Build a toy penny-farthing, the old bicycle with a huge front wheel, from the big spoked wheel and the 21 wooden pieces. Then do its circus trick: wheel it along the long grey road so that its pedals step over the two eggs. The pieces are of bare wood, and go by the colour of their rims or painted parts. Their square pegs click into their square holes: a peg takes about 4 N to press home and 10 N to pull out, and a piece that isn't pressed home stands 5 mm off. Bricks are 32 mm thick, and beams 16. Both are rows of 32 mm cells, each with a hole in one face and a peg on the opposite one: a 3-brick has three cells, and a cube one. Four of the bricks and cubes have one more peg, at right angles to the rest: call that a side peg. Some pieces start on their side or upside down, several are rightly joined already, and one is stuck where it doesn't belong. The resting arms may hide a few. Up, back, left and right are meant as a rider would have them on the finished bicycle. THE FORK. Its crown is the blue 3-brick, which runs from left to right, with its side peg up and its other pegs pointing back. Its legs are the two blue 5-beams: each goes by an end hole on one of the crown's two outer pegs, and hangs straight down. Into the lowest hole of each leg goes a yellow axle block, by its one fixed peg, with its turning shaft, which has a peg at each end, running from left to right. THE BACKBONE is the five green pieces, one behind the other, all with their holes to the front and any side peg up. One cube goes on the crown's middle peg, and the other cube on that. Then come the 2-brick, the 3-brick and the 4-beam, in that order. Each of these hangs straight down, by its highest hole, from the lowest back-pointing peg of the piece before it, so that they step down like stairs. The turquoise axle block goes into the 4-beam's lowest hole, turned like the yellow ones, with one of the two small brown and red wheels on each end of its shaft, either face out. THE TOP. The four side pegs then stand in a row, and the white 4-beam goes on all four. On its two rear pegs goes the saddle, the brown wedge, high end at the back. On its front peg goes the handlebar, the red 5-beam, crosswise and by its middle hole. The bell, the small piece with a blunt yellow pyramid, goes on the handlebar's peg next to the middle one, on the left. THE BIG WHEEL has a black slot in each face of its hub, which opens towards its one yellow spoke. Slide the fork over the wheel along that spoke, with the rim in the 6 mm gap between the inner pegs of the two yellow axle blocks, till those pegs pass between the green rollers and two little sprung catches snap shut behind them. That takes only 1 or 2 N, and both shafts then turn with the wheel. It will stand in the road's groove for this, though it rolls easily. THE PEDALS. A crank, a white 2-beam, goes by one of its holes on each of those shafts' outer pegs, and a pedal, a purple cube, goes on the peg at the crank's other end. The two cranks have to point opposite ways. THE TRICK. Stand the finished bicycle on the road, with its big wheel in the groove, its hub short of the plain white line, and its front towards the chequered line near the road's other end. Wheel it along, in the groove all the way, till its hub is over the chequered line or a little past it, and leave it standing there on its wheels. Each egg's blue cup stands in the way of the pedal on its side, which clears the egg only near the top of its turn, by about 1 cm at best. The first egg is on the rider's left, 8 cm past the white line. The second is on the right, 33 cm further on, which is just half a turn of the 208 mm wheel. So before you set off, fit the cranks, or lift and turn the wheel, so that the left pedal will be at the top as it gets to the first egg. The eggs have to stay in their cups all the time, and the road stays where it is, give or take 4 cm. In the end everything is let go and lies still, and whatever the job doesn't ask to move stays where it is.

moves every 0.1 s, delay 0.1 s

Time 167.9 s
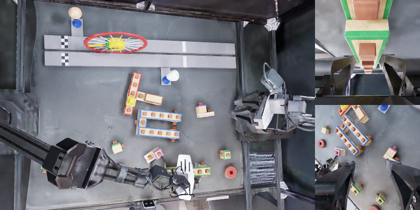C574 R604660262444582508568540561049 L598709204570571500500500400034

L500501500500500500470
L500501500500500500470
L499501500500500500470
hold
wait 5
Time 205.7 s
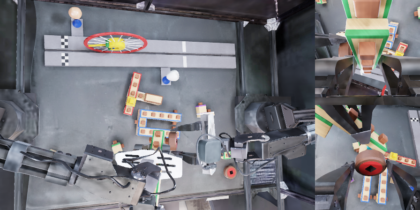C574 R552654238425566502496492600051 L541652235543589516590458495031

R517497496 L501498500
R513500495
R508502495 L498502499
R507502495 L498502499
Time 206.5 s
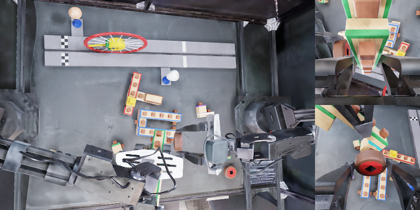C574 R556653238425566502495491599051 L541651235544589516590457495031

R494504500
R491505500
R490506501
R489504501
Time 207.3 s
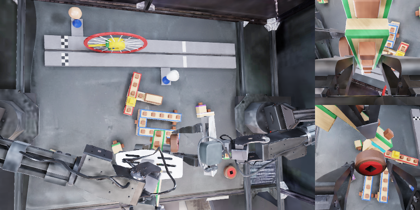C574 R554656237425566501494491599051 L541651235543589516590457495031

R495499503
R495499504
R496499504
R498500503
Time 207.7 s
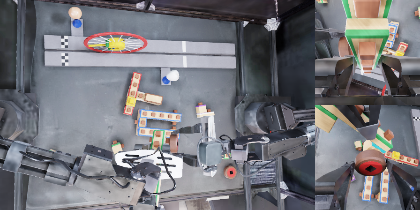C574 R553655237425566501494492600051 L541652235543589516590457496031

R498500503
R498500503
R498500504
R499501504
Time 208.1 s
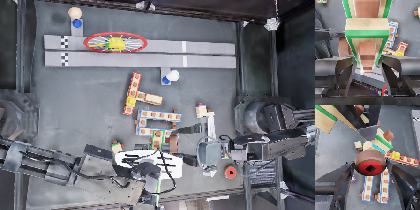C574 R553655237425566501494492600051 L541652235543589516590457496031

R499501504
R499501504
R499501504
R499501504
R499501504
R507496506
R515492508
R514493507
R511497503
R507502500
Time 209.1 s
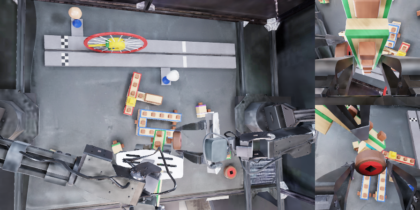C574 R555653239424565502495492600051 L542651235544588516590456495031

R506502499
R506502499
R505501500
R501503499
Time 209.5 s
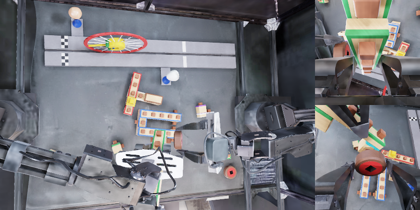C574 R556653239425566502495492600051 L541651235544589516590456495031

R497504499
R494504500
R492506500
R490505501
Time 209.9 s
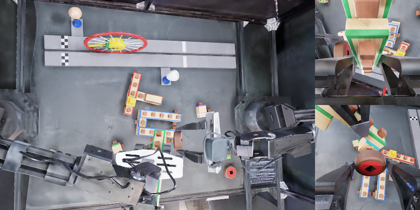C574 R555654239425566502495492600051 L541651235544589516590457495031

R489503500
R491501499
R494498499
R496499499
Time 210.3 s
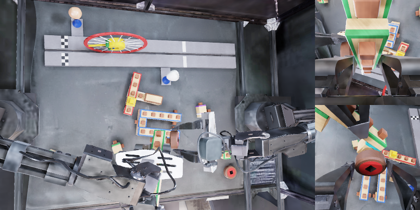C574 R554656239425566502495491600051 L541651235543589516590457495031

R496498499
R496498499
R496498499
R496498500
R497500500
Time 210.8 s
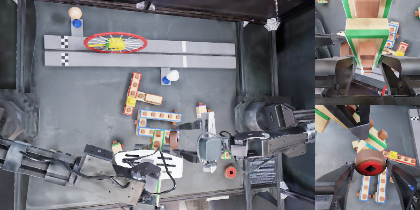C574 R553655239425566502495492600051 L541652235543589516590457496031

L502498501
L502498501
L502498501
L502498501
hold
R508496497
R516492493 L502498501
R515493493 L502499501
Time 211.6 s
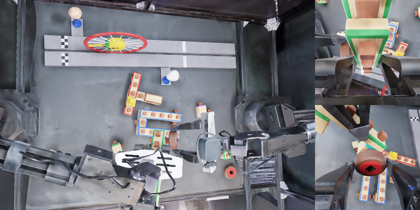C574 R553655239425566502495491600051 L541652235543589516590457495031

R511497493 L499500501
R507501496
R507502497
R506502497
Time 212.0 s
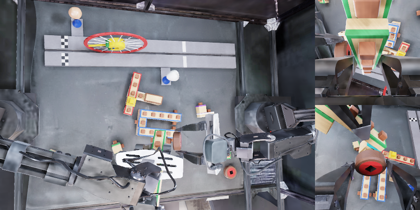C574 R555653238424565502496491600051 L542651235544588516590456495031

R506502497
R502503497
R497503498
R495504500
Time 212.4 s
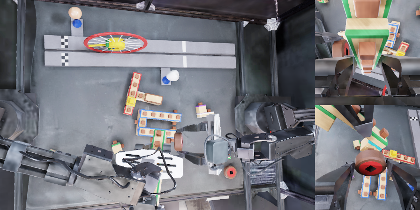C574 R556653238425566502495491600051 L541651235544589516590457495031

R492505501
R490506501
R489504502
R491501502
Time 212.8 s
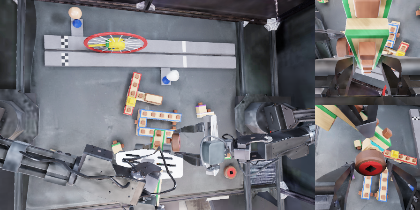C574 R554655237425566502494491599051 L541651235543589516590457495031

R494499503
R495498503
R496499504
R496498504
R496499504
R496499503
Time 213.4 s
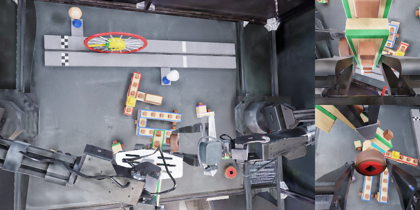C574 R553655237425566501495492600051 L541651235543589516590457496031

R497499503
R498500502
R499500502
R499500502
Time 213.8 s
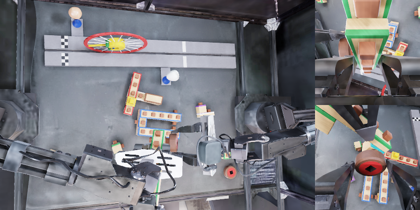C574 R553655237425566501495492600051 L541652235543589516590458496031

R499500502
R499500502 L502500499
R499500502
R499500502 L502499499
R499500502
R499500502
R499500502
R508496504
R516492505
R515494504
R511499501 L498501500
R508503499 L497501500
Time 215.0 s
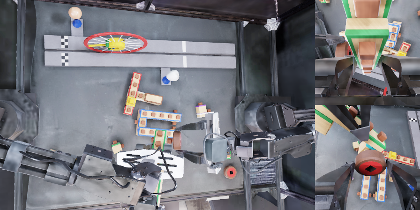C574 R555652239424565502495492600051 L542651235545588516589456495031

R506502498 L498501500
R506502498
R505502499
R500503498
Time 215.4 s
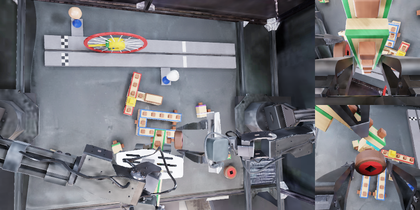C574 R556653239425566502496492600051 L542651235544588516590456495031

R496503499
R493504499
R491505499
R489504500
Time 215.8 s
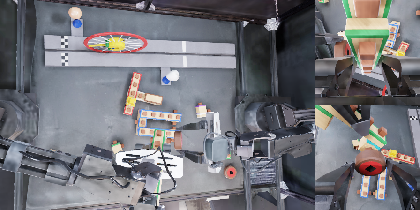C574 R556654239425566502495492600051 L541651235544589516590457495031

R488503501
R491501501
R493498500
R495498500
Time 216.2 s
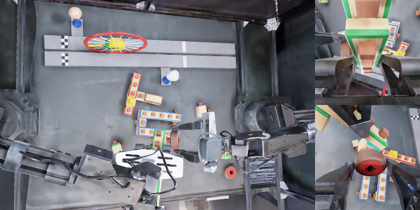C574 R554656239425567502495491600051 L541651235543589516590457496031

R495498500
R495498500
R495498500
R496498500
R497499500
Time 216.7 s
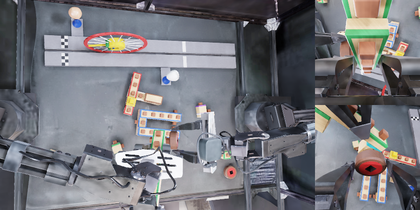C574 R553655239425566502495492600051 L541651235543589516590457496031

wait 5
R502499500
R505497500
R508495500
R511495499
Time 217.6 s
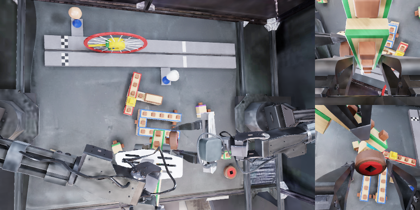C574 R553655239425566502495492600051 L541651235543589516590457496031

R510498498
R508500498 L498501500
R506502498 L498501500
R506502498 L498501500
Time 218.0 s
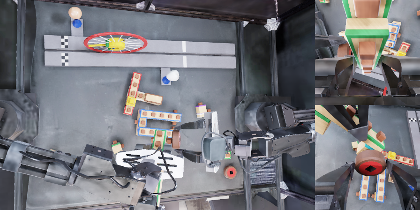C574 R554653240424565502495491599051 L542651235544588516590456495031

R506502498 L499501500
R506502498
R504501497
R502501497
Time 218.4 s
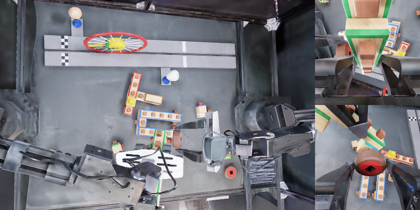C574 R555653240425566502496491600051 L542651235544588516590456495031

R501501498
hold
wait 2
R500500498494504501490
R499500497489508501490
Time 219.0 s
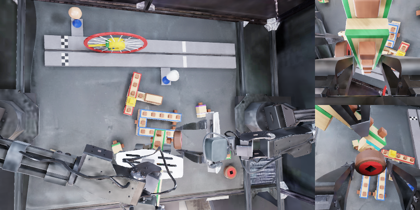C574 R555654239425566502496492600051 L541651235544589516590456495031

R498500496484511503490
R498500496482513503490
R498499497484511503490
R499500498488509502490
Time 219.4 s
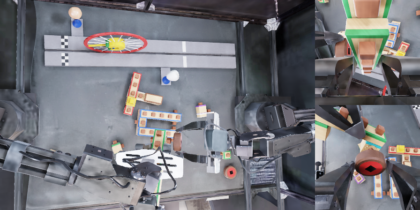C574 R555654238424565500510512599051 L541651235544589516590456495031

R499500499493505502490
R499500500498502501490
hold
hold
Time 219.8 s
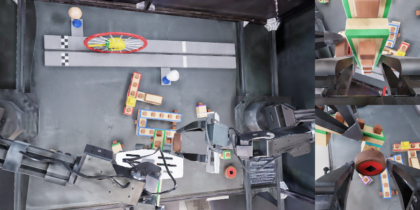C574 R555654237423564500517521596051 L541651235544589516590456495031

hold
R496500502501500501490
R494501503503500501490
R494502503
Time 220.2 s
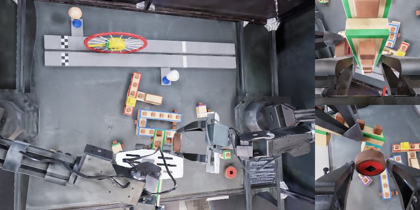C574 R555654238422563500516520597051 L541651235544589516590456495031

R496503502
R497502500
R497502500
R496503500
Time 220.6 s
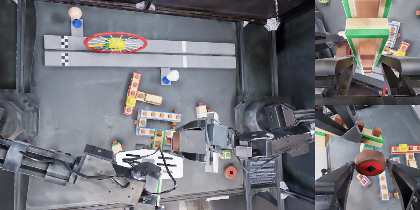C574 R554654238422562501516519597051 L541651235544589516590456495031

R494503500
R493502501
R492500501
R493499502
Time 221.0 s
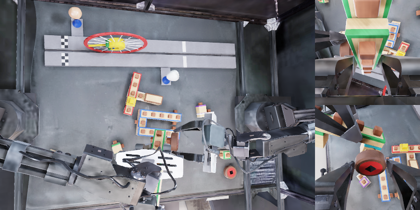C574 R553655238422563501516518597051 L541651235543589516590457495031

R494499502
R496499502
R496498502
R496498502
